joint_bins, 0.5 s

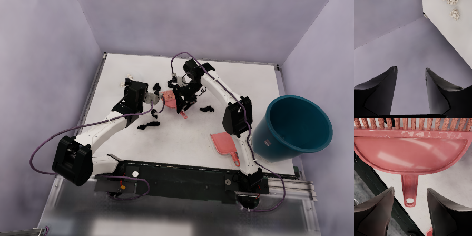R joints 35 136 128 -75 -34 -6, 321 26 113, -23 53 -82, 60 -58 -55, 47. L joints -24 71 44 -2 -34 87, 371 284 220, 89 24 -39, -43 14 -89, 42. Camera -161 19 947, 46 3 -89, 8 -100 1

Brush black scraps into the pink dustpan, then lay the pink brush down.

126 127 125 130 127 132 9 98 134 125 133 127 129 128
